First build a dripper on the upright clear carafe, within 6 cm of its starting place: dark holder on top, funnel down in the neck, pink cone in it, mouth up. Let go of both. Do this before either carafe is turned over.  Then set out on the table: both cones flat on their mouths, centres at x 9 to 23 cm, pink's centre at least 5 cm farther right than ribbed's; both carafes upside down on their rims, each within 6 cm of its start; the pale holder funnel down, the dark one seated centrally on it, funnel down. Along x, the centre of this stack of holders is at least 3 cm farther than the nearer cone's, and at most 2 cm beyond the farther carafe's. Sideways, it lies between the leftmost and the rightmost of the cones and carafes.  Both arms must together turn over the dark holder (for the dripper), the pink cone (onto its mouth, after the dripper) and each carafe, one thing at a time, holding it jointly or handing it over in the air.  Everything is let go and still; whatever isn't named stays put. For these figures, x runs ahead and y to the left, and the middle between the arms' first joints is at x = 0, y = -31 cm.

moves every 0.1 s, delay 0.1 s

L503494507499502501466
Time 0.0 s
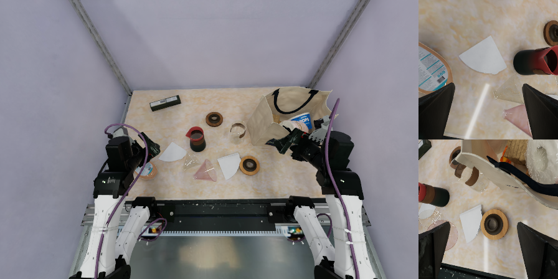C560 R565658337467546582584554503087 L428666333497562578583458537087

L505487515497504502466
L509479527496506504476
L512470536497508505500
L511472533499507505500
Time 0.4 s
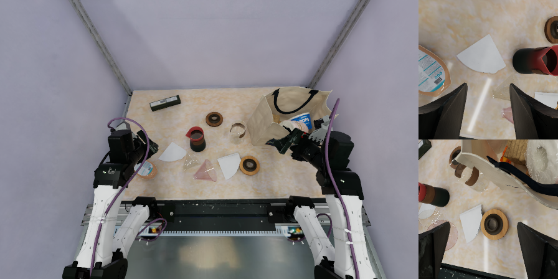C560 R565658337467546582584554503087 L430665338499567574585461536054

L511475533500507506500
L511477535500507507500
L514475539500508507500
L516478542500508507500
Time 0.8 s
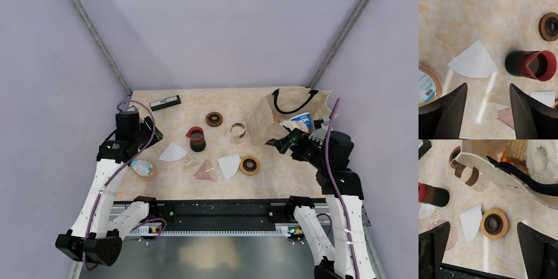C560 R565658337467546582584554503087 L435661349502571570589466531054

L517483542499508508500
L518487540499508508500
L520489540499508508500
L520493539499508507500
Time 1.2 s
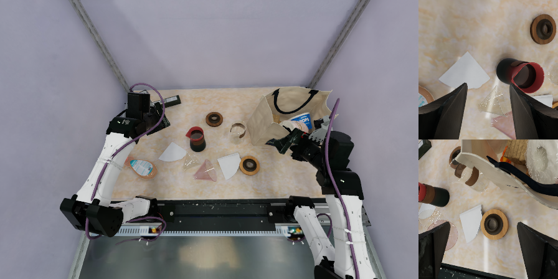C560 R565658337467546582584554503087 L441658362504574567593472525054

L521495538499508507500
L522499537499508507500
L523501536499508507500
L524503535499508507500
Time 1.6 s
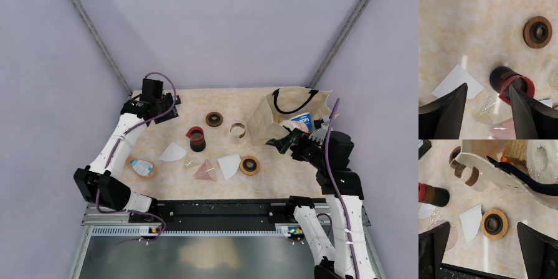C560 R565658337467546582584554503087 L449659374506577563596477518054

L524506534499507507500
L525508533499507507500
L525510531499507507500
L525512529499507507500
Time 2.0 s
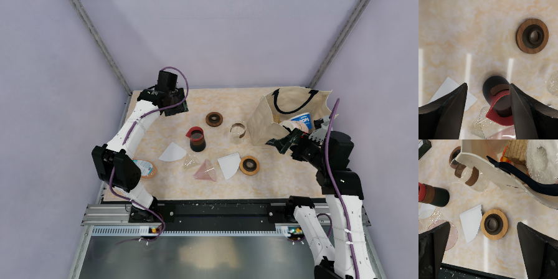C560 R565658337467546582584554503087 L458664385507580560598483512054

L525514528500507507500
L525515526500507507500
L526517525500507507500
L527518525500507506500
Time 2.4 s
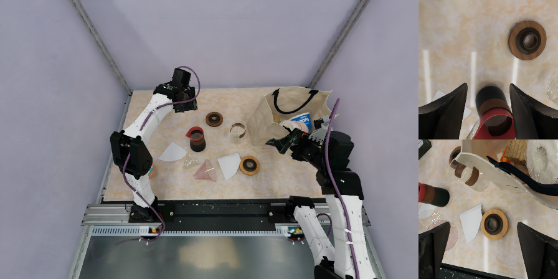C560 R565658337467546582584554503087 L467671393507582556599488505054

L527519523500507506500
L526522521500507506500
L525524519500507507500
L524525518500507506500
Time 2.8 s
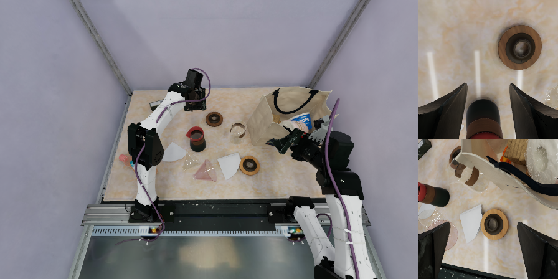C560 R565658337467546582584554503087 L476680400508584554600492498054

L522526517500506506500
L518524515501505505500
L514520513502504504500
L512515512503504503500
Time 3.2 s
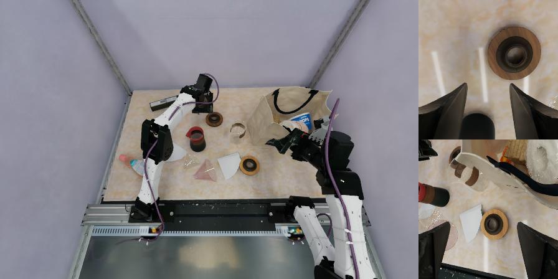C560 R565658337467546582584554503087 L483692403507587550600496493054

L510506514504503502500
L509503515505502501500
L507501514505502501500
L505502512505501501500
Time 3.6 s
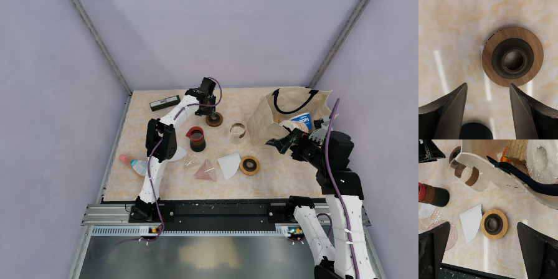C560 R565658337467546582584554503087 L486697405506587548600498490054

L505502511505502501500
L504503510504501501500
L504504509504502501500
L503507508503501502500
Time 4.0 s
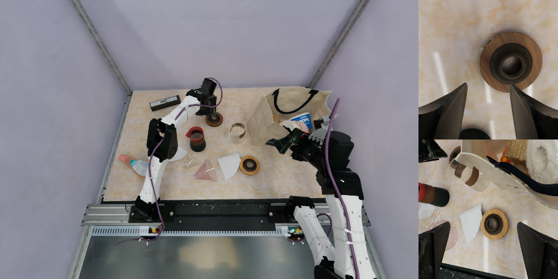C560 R565658337467546582584554503087 L487699406507587550599498490054

L503506507503501502500
L502504506502501502500
L502502505502501502500
L501500505502501502500
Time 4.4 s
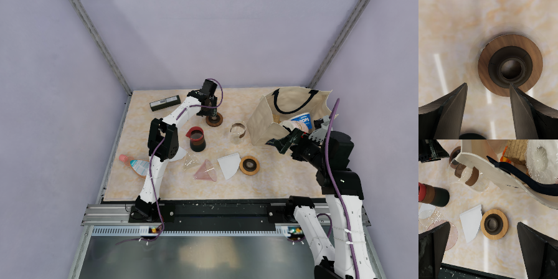C560 R565658337467546582584554503087 L488701407507586550599498490054

L501498505503501501500
L501496505503501501500
L501496505503501501500
L501496505503501501500
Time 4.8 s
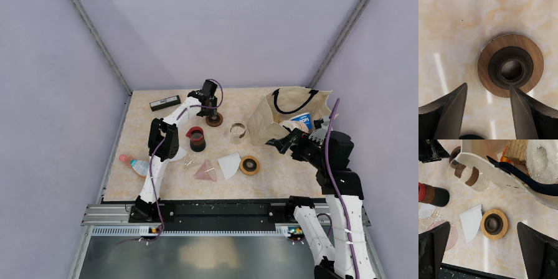C560 R565658337467546582584554503087 L488701407507587550599498490054

L500496505503501501500
L500496505503501501500
L500496504503501501500
L500496504502501501500
L500497504
L500497504
L500497504
L500497504
L500497504
L500497504
L500497504
L500496503
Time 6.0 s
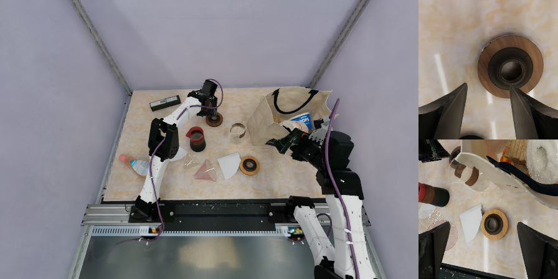C560 R565658337467546582584554503087 L488701407507586550599499489054

L500497503
L500497502
L500497502
L500498502
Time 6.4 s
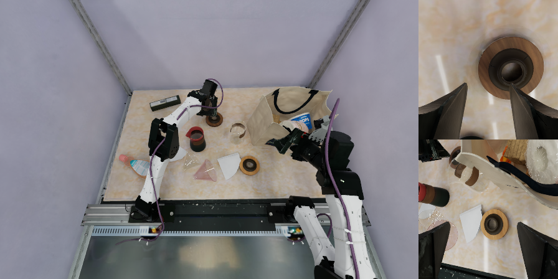C560 R565658337467546582584554503087 L488701408507586551599499488054

L500498501
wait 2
L501502502
L501505503
L501507504500499501500
L502508505
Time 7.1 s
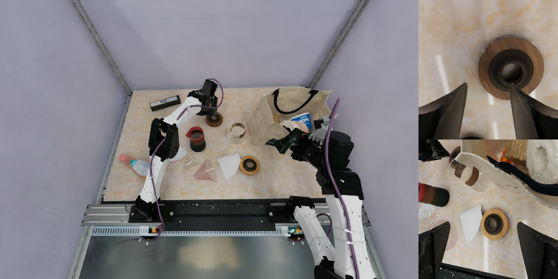C560 R565658337467546582584554503087 L488701408506586551599500488054

L502508505
L502506503
L502506503
L502507504
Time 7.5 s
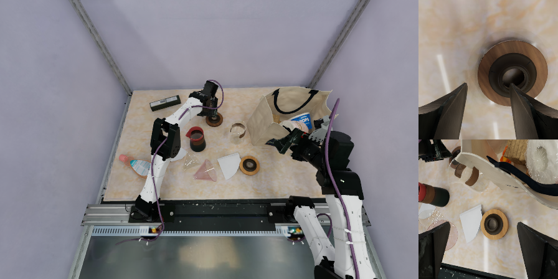C560 R565658337467546582584554503087 L488704409505586550599500489054

L502508504
L502509504
L502509504
L501511503
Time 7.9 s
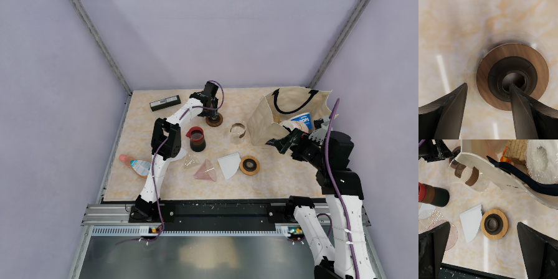C560 R565658337467546582584554503087 L488706410506586551599500489054

L500514502
L500515502
L499515501
L498517501
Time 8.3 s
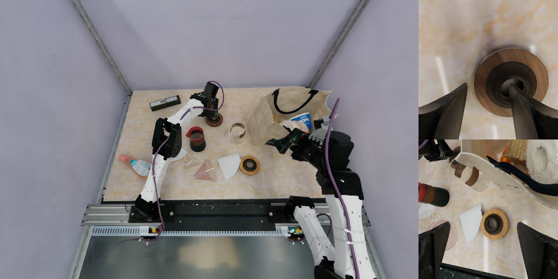C560 R565658337467546582584554503087 L489708411506585552599500489054

L498515499
L498513498
L497511498
L497510498
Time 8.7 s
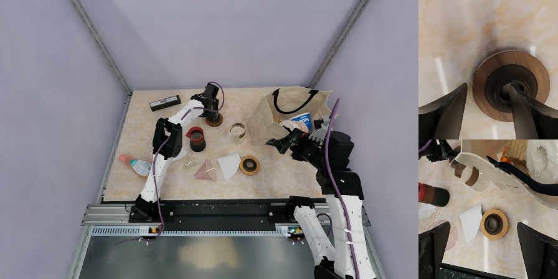C560 R565658337467546582584554503087 L489709412506585552599500489054

L497509498
L498509497
L497509497
L497508498
L497508498
L497508497
L498508497
L497508497
L497508498
L497508498
L497508497
L497508497
L497508498
L497508498
L497508497
L498508497
L497508497
L497508498
L497508498
L497508498
L497508497
L497508497
L498508497
L498506498
L498505498
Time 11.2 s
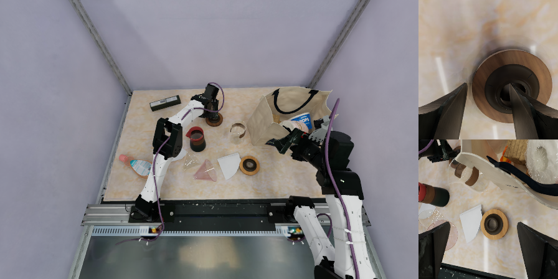C560 R565658337467546582584554503087 L489710412506585552599500489054

L498506498
L498506498
L498506498
L498506498
L498506498
L498506498
L499507498
L499508499
L499507499
L499506499
L499505499
L499505499
